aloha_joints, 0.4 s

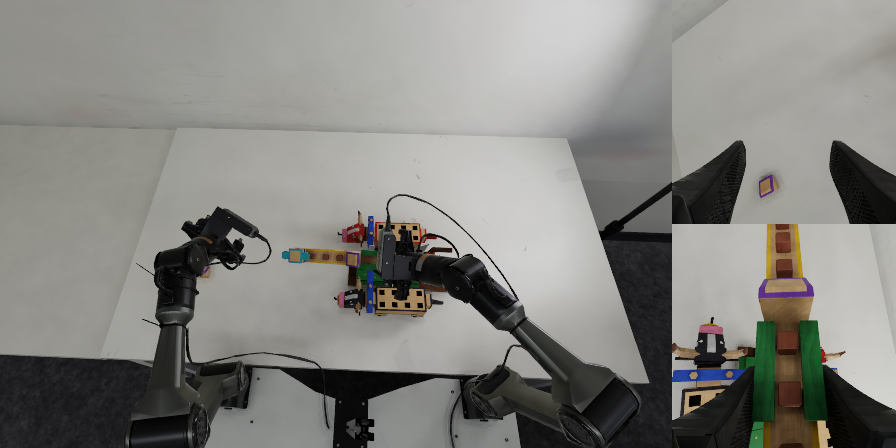R joints 38 70 -58 17 39 -67, 244 -45 242, 42 57 -71, 87 -3 48, 42. L joints 9 62 -55 -11 50 46, 295 312 241, 64 -2 -77, -41 -85 -32, 60. Camera -81 34 996, 48 3 -88, 4 -100 -1
[0.161, 1.079, -0.962, -0.198, 0.868, 0.794, 0.60, 0.671, 1.230, -1.010, 0.298, 0.677, -1.177, 0.42]

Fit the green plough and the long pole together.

[0.318, 1.144, -0.947, -0.171, 0.894, 0.718, 0.60, 0.694, 1.302, -1.113, 0.337, 0.712, -1.190, 0.00]
